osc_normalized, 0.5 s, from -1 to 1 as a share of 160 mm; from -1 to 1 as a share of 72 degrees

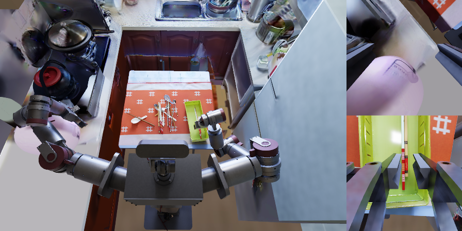R 353 -217 75, 35 -9 -93, 13 -98 14, 17. L 299 484 275, 27 2 -96, -66 -72 -20, 82. Camera -200 -30 1222, 49 0 -87, 1 -100 1

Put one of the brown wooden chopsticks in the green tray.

[0.043, 0.676, 0.011, 0.071, 0.013, 0.055, 0.60, 0.000, 0.000, 0.000, 0.000, 0.000, 0.000, -0.99]
